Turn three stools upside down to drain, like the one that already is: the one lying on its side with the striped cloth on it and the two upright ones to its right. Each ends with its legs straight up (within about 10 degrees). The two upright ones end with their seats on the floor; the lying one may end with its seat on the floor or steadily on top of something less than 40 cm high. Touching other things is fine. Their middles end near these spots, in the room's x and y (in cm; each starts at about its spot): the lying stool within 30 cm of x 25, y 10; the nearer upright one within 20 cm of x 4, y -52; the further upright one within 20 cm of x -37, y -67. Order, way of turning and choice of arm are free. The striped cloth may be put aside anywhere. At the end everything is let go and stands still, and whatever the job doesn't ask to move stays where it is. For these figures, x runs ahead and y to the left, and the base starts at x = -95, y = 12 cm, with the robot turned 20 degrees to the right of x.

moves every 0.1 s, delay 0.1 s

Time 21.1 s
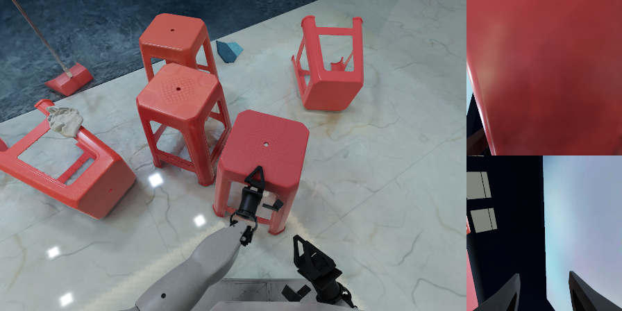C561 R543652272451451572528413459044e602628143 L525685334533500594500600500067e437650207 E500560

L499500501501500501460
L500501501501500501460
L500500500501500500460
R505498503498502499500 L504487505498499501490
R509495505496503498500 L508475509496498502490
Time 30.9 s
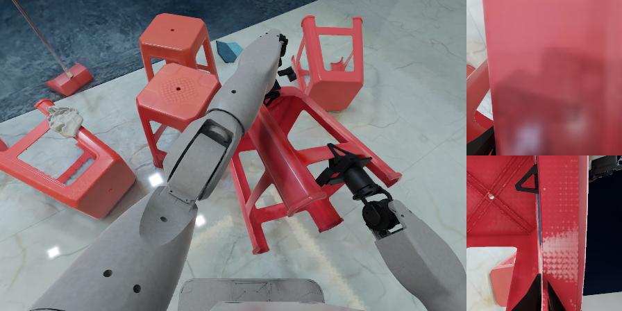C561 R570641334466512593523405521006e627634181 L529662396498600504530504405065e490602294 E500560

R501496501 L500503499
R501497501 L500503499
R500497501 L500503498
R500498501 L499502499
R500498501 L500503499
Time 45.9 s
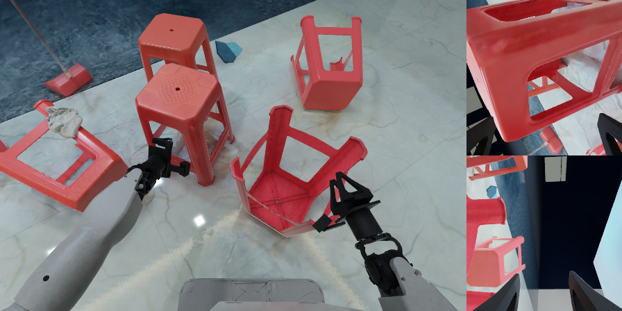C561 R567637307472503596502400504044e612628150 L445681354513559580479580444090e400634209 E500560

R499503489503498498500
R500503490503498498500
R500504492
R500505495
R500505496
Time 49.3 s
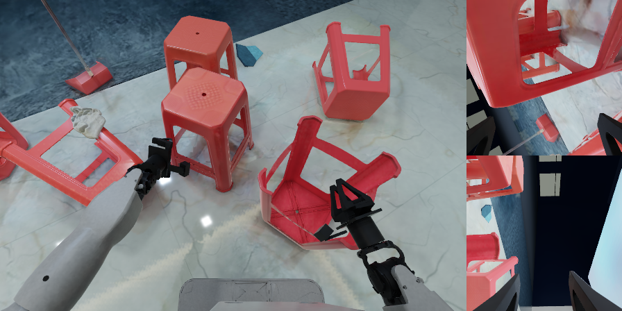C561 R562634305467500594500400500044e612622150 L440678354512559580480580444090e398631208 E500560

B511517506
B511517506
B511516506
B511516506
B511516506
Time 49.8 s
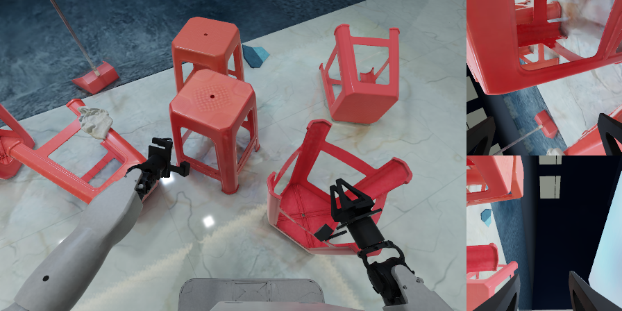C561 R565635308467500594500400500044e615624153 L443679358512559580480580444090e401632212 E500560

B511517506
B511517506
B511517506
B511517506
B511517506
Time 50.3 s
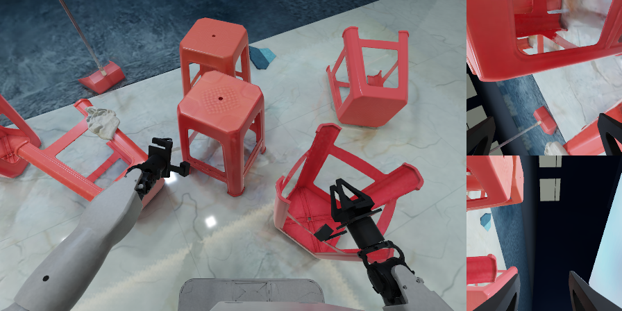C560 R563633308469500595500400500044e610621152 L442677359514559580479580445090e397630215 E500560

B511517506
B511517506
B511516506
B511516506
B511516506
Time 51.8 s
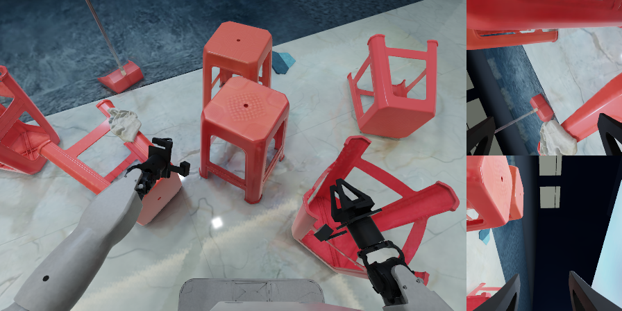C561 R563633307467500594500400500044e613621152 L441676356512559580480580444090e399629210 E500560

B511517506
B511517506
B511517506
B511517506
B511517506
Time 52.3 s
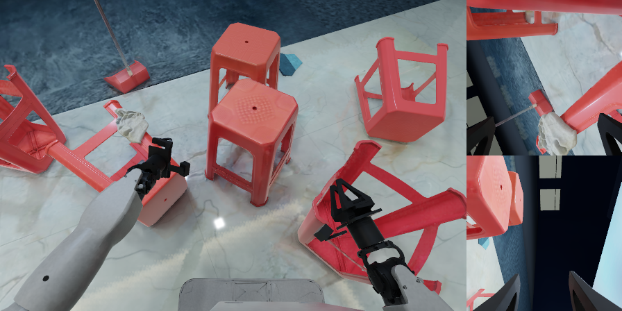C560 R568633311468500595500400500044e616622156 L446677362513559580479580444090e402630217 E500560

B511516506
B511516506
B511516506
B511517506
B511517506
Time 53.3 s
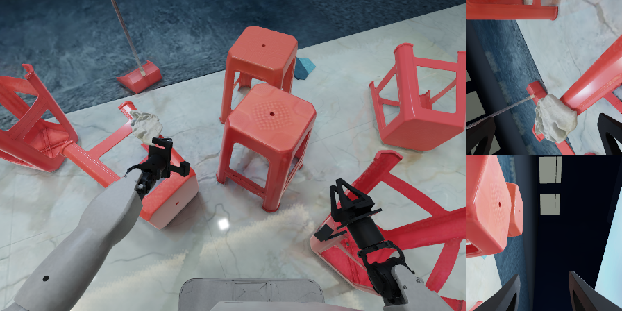C560 R562633310467500595500400500044e611621155 L440677359512559580480580444090e397630214 E500560

B511517506
B511517506
B511517506
B511517506
B511517506
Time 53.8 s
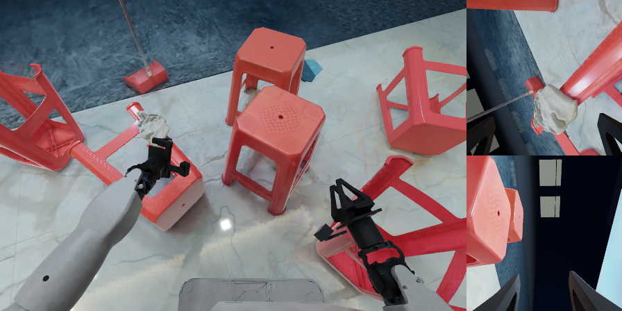C560 R562635305467500595500400500044e612624150 L440679354512559580480580444090e398632209 E500560

B511516506
B511516506
B511516506
B511517506
B511517506
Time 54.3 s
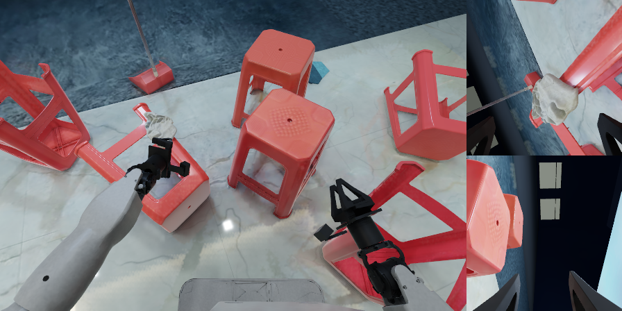C561 R564635307467500595500400500044e614624151 L442679356512559580480580444090e400632211 E500560

B511517506
B511517506
B511516506
B511516506
B511516506
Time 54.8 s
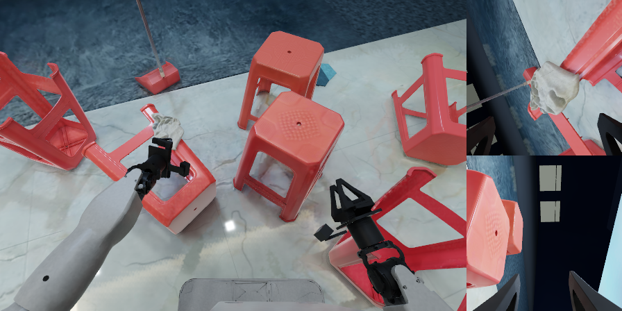C561 R564633310468500595500400500044e613622155 L442677360512559580479580444090e399630215 E500560

B511517506
B511517506
B511517506
B511517506
B511516506
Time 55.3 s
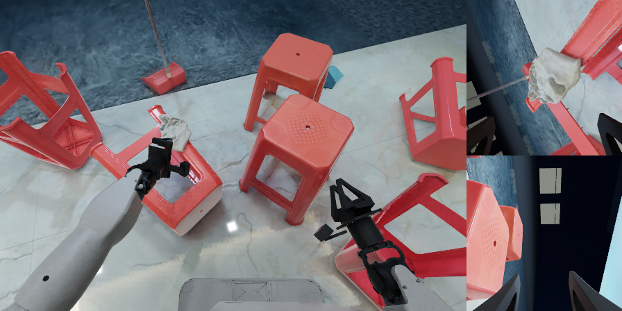C560 R559633312468500595500400500044e607622156 L438677362513559580479580444090e394630217 E500560

B509512504
B506508502
B503504501
hold
hold
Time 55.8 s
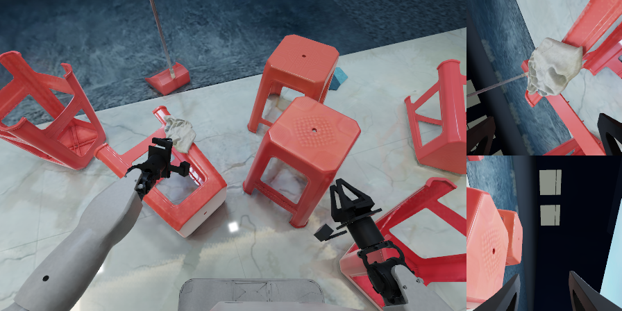C560 R564634307467500594500400500044e614622152 L442678356512559580480580444090e400630211 E500560

hold
L496511508504503499500
L491521515509506499500
L485531518510507500500
L486530520510508500500
L489523518508506500500
L489521521508505500500
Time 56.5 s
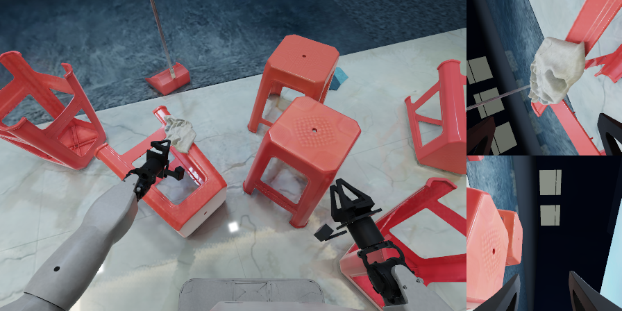C560 R564634307467500594500400500044e614622152 L437689363523545586475588460090e402632215 E500560

L492522524510507499500
L492524524509507500500
L496520526506504500500
L501513527504502500500
L505508526503502500500
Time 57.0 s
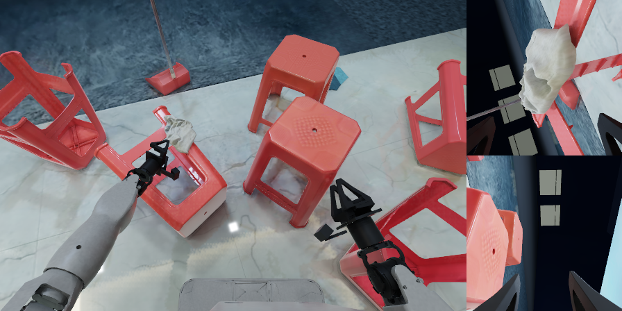C560 R564634307467500594500400500044e614622152 L432700373531533589472593475090e408634226 E500560

L507505522503502500500
L505504518
L504504514
L506502511
L506501510
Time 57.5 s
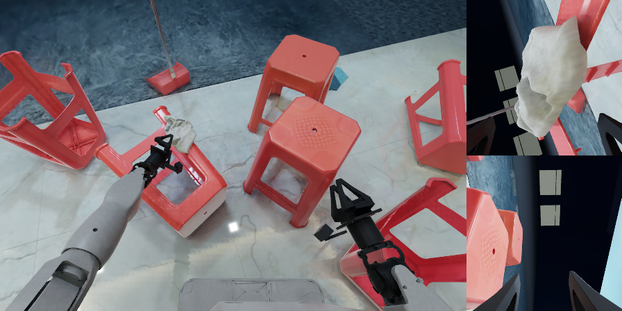C560 R564634307467500594500400500044e614622152 L434703382533531589472594478090e414635236 E500560

L505501509
L504502509
L504501509
L505501508
L504500505
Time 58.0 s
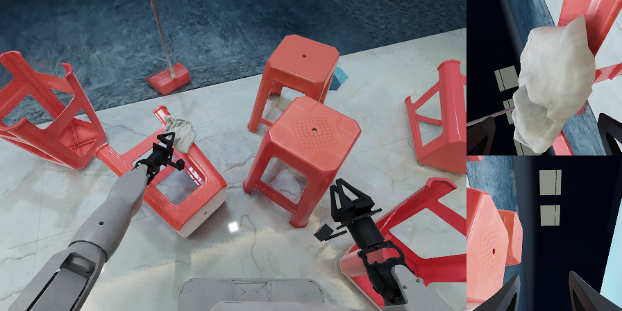C560 R564634307467500594500400500044e614622152 L436704385533530589472594478090e417636240 E500560

L503500502
L502500501
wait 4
L501500501500500500495
L501500501500500500495
L501500501500500500492
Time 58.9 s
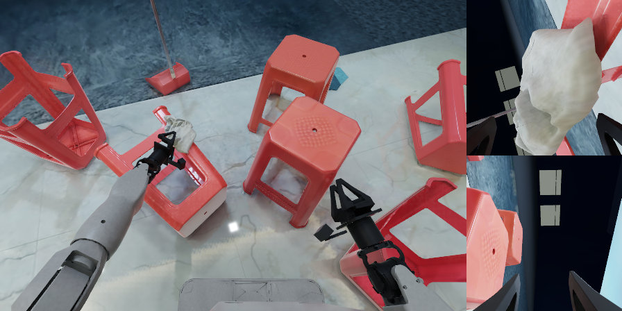C560 R564634307467500594500400500044e614622152 L436704385533530589472594479087e417636241 E500560

L500500500500500500492
L500501500500500500492
L499501500500500500492
L499501500500500500492
L500501500500500500492
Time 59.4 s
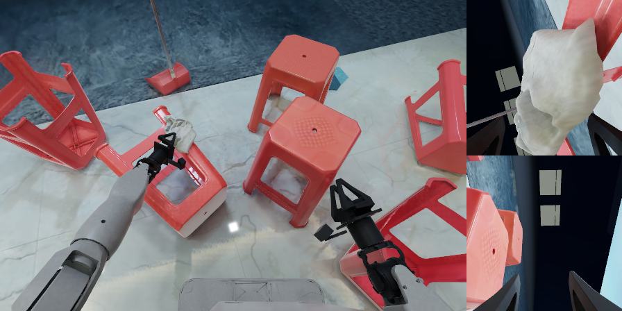C560 R564634307467500594500400500044e614622152 L436704386533530589472594479071e417636241 E500560

L500501500500500500492
L500501500500500500492
L500501500500500500492
L500501500500500500492
L500501500500500500492
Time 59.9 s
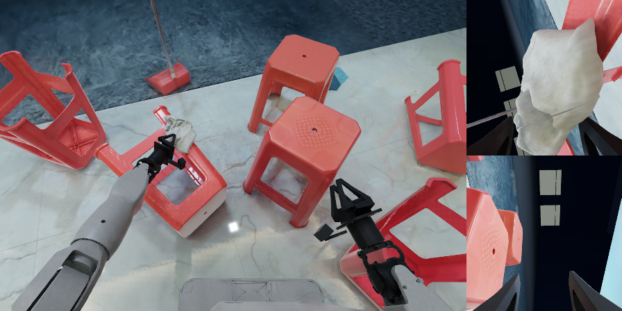C560 R564634307467500594500400500044e614622152 L436704386533530589472594479054e417636241 E500560

L500501500500500500492
L500501500500500500492
L500501500500500500492
L500501500500500500492
L500501500500500500492
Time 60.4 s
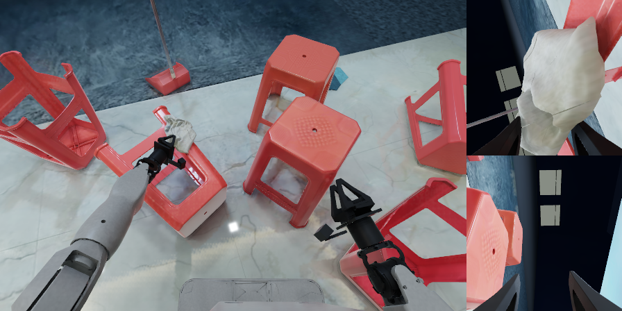C560 R564634307467500594500400500044e614622152 L436703386533530589472594479041e417636241 E500560

L499502500499500500492
L500502500499500500492
L500502500500500500492
L500502500500500500492
L500502500500500500495
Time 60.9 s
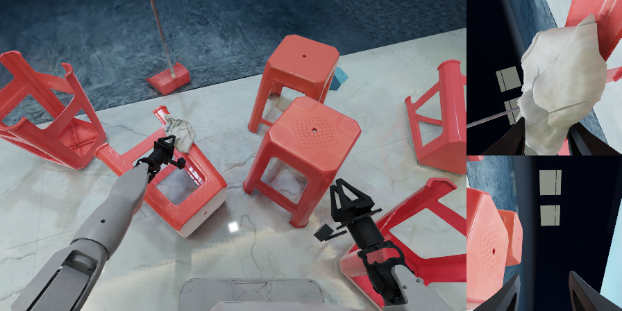C560 R564634307467500594500400500044e614622152 L436703386533530589472594479035e417636241 E500560

L500502500500500500495
L500491500500500500506
L500481499
L500467498
L499455497
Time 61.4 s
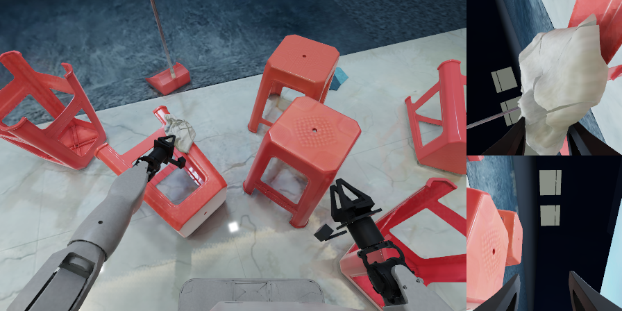C560 R564634307467500594500400500044e614622152 L437698385533532589472593477034e414635238 E500560

L495453491
L492453486
L491456480
L491459478
L492461479
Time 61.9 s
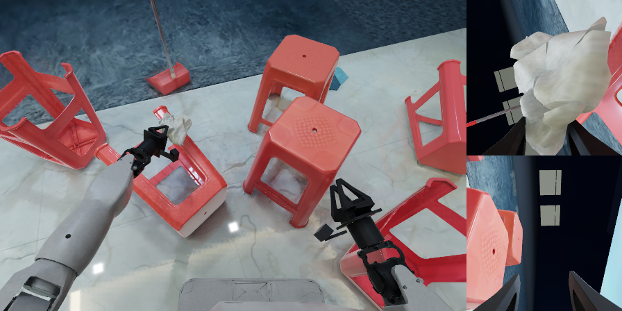C560 R564634307467500594500400500044e614622152 L435678380533532589472593477034e403631228 E500560

L492464481
L496479489
L499493495
hold
hold
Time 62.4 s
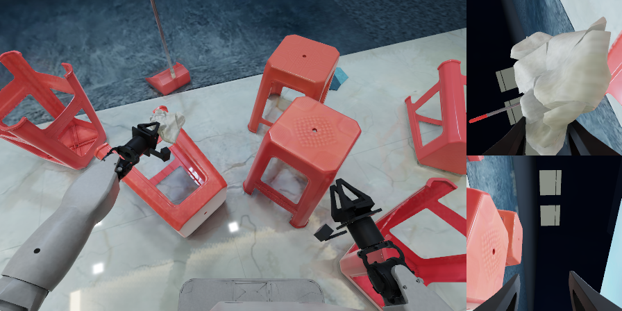C560 R564634307467500594500400500044e614622152 L432666375533531589471593478034e395626221 E500560

hold
hold
L490500489503495500500
L481502477505491500500
L486507477503494500500
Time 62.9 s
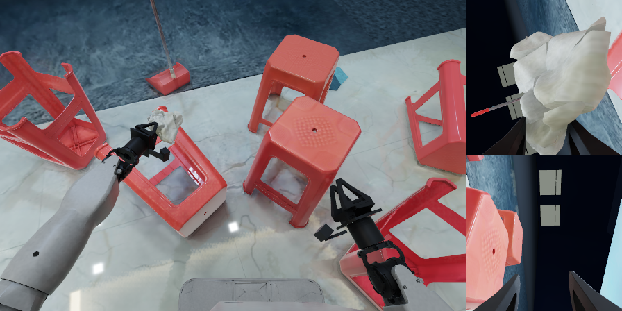C560 R564634307467500594500400500044e614622152 L428664372527526593474595481034e395627217 E500560

L487512473502495501500
L481505474505492501500
L476501471506491501500
L486507477502495501500
L487508476503495501500
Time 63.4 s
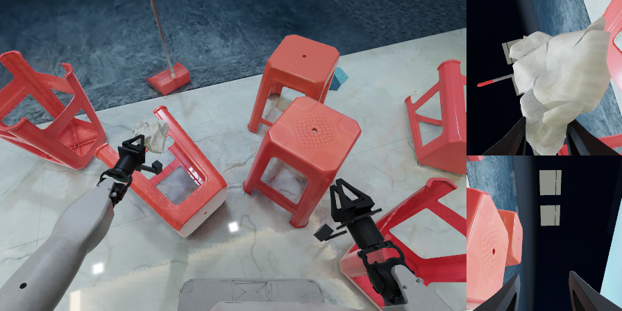C560 R564634307467500594500400500044e614622152 L419669359515522596476595482033e394626204 E500560

L482502475506492501500
L477503471506490501500
L488509477502494500500
L490508476503495500500
L484502475505493500500
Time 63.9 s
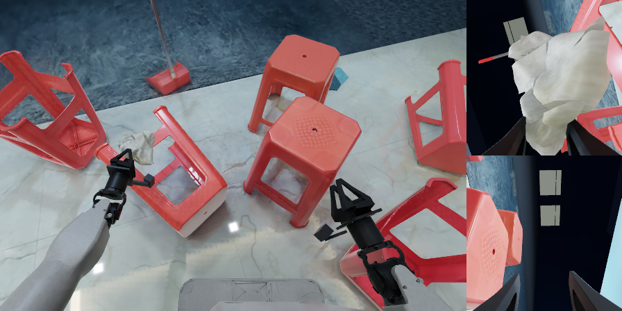C560 R564634307467500594500400500044e614622152 L411670349503514599476596487033e395625193 E500560

L477502471506490501500
L487508477503494501500
L489509477502494500500
L483505475504493500500
L477505471505491500500
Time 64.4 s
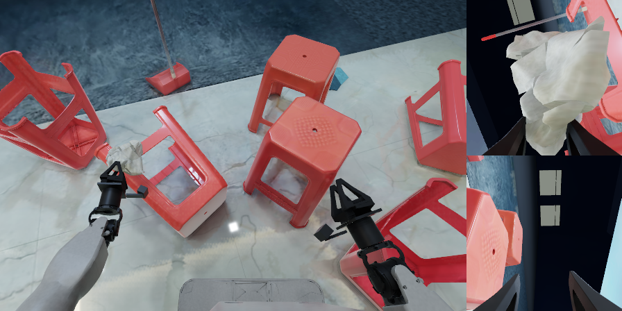C560 R564634307467500594500400500044e614622152 L402671338489506599477597492033e398626184 E500560

L487509478502494500500
L488512478502494499500
L482510476503492499500
L476511472503490499500e511502484
L486512479501493499500e506501489
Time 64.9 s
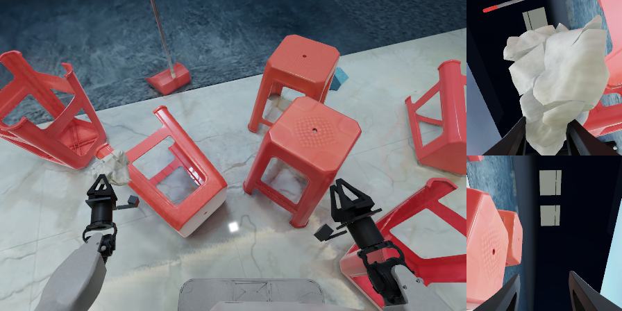C560 R564634307467500594500400500044e614622152 L391673325474499597479598495033e404627175 E500560

L487515481500494499500
L483517479501493498500
L479519475501492498500
L486517481499494499500
L489521484498495498500
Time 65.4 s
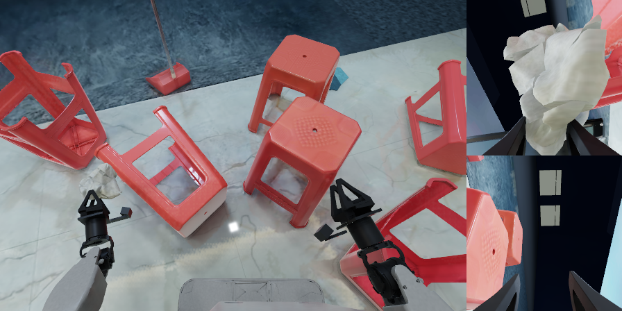C560 R564634307467500594500400500044e614622152 L384680315464499593482598494033e409628170 E500560

L487524484497495496500
L483526483497494496500
L489519488498496497500
L492523490497497496500
L492528492495497495500
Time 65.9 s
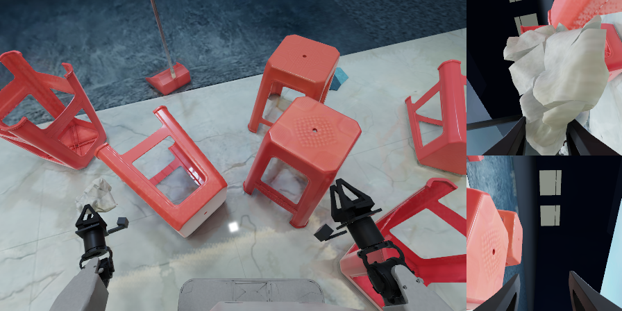C560 R564634307467500594500400500044e614622152 L377692308456506589488598487033e413629169 E500560

L489534491493496494500
L493523495496497496500
L496523498496498495500
L496530500493499493500
L495535500492499493500
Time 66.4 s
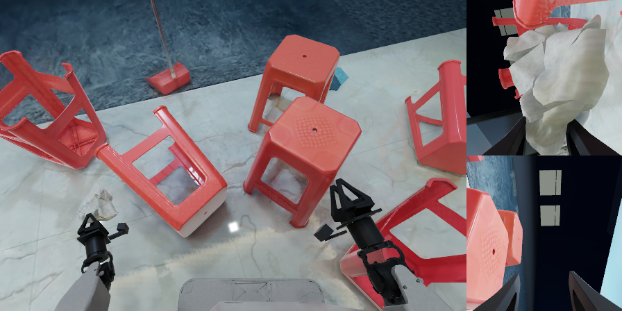C560 R564634307467500594500400500044e614622152 L373706303452520586499597477033e415631170 E500560

L495523500495499496500
L497523502495500495500
L498530503493500493500
L497536503491500493500
L496522503495500496500
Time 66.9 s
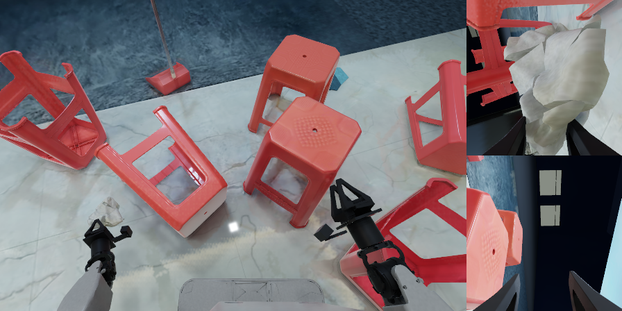C560 R564634307467500594500400500044e614622152 L372722302454537581510592463033e415633175 E500560

L496521504495500495500
L496529504493500493500
L496536504491500492500
L496522505495500496500
L497521504495500496500
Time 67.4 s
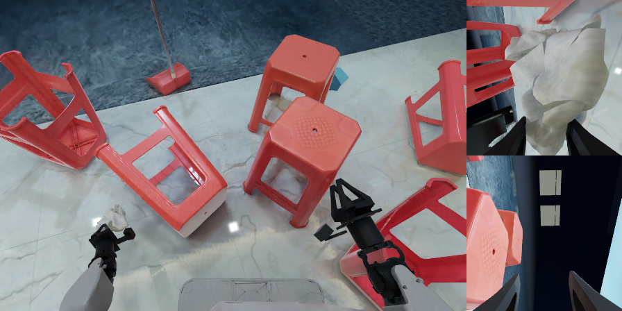C560 R564634307467500594500400500044e614622152 L371739301459554574521584450033e415636184 E500560

L498529502493500494500
L499537500491499492500
L498522502495499495500
L500520500496500496500
L505528495494501495500
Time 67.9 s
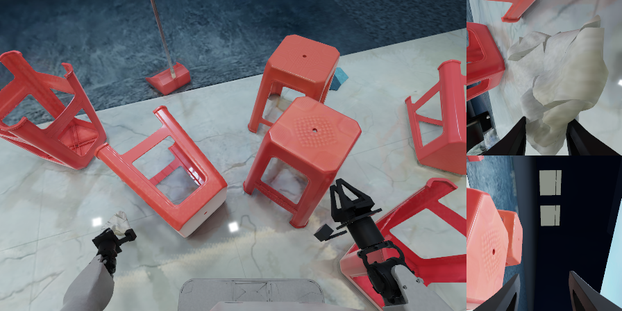C560 R564634307467500594500400500044e614622152 L370751300464565567529576442033e416638191 E500560

L505536490492500494500
L504523495495499496500
L506518494497500497500
L508518490497500498500
L508519487497500498500
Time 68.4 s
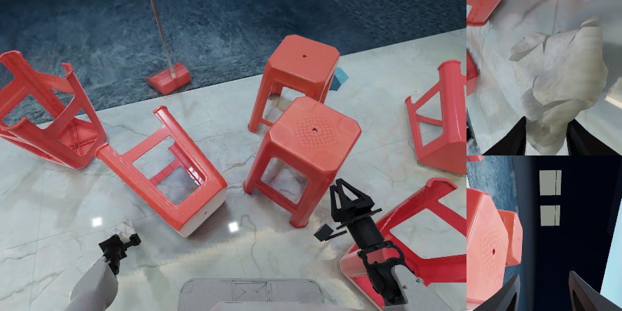C560 R564634307467500594500400500044e614622152 L373763295469573561534569435033e419641197 E500560

L508520485496500498500
L508519483495500498500
L505514487496500499506
L504509494
L503507496499500499500
